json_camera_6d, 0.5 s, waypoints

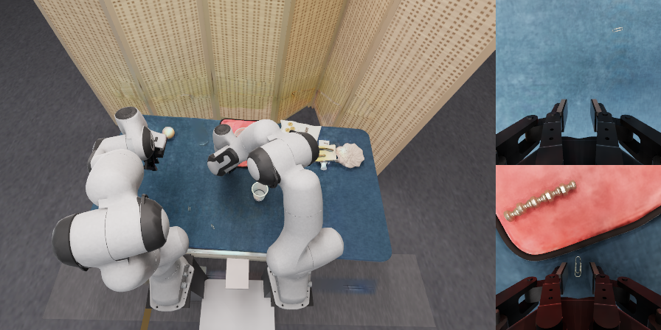R -113 22 1389, -2 52 85, 90 39 -21, 27. L -398 -3 1150, -2 51 86, -5 86 -51, 28. Camera 1231, 2 -51 -86
{"right": {"position": [-0.113, 0.022, 1.389], "rotation": [0.440, -0.762, 0.475, 0.898, 0.388, -0.209], "gripper": 0.027}, "left": {"position": [-0.398, -0.003, 1.150], "rotation": [0.999, 0.047, -0.009, -0.045, 0.861, -0.507], "gripper": 0.028}}

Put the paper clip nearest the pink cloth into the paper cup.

{"right": {"position": [-0.111, 0.012, 1.374], "rotation": [0.446, -0.763, 0.468, 0.895, 0.395, -0.209], "gripper": 0.000}, "left": {"position": [-0.398, -0.003, 1.150], "rotation": [0.999, 0.047, -0.009, -0.045, 0.861, -0.507], "gripper": 0.028}}
